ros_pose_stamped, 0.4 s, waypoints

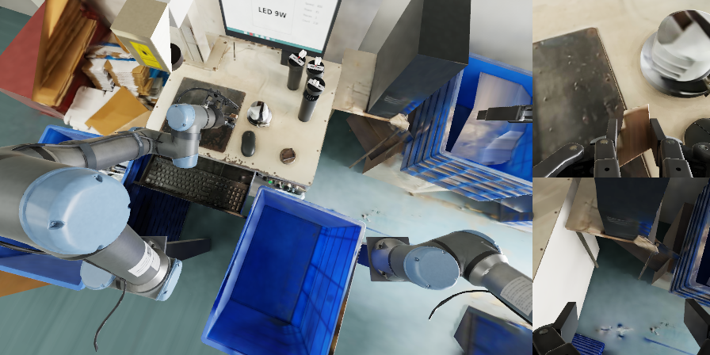R 366 -543 421, 48 -1 -88, -2 -100 1, 87. L 560 153 70, 47 -32 -82, -57 -82 0, 30. Camera 102 0 868, 24 0 -97, 0 -100 0
right_pose: {position: {x: 0.3664, y: -0.5433, z: 0.4209}, orientation: {x: 0.969, y: -0.007, z: 0.247, w: 0.005}}
right_gripper: {position: 0.0873}
left_pose: {position: {x: 0.5604, y: 0.1533, z: 0.0700}, orientation: {x: 0.911, y: -0.284, z: 0.285, w: 0.089}}
left_gripper: {position: 0.0298}

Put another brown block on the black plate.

left_pose: {position: {x: 0.6282, y: 0.2626, z: 0.0650}, orientation: {x: 0.900, y: -0.317, z: 0.283, w: 0.098}}
left_gripper: {position: 0.0000}
